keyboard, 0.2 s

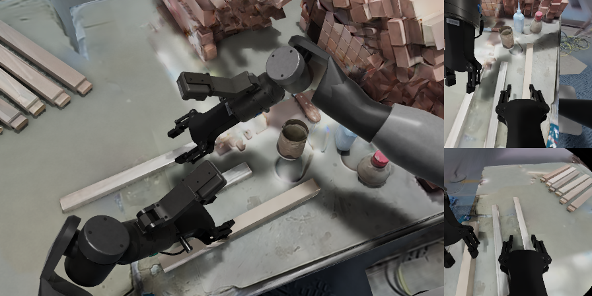R -85 680 383, -78 58 -22, -29 -3 96, 51. L -5 688 252, 60 66 45, 58 3 -82, 50. Camera 766, 0 87 49, 100 0 0

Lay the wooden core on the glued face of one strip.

R> a4 f5 w1 q2 l1 x1 L> d7 f2 s1 k1 e2 x1
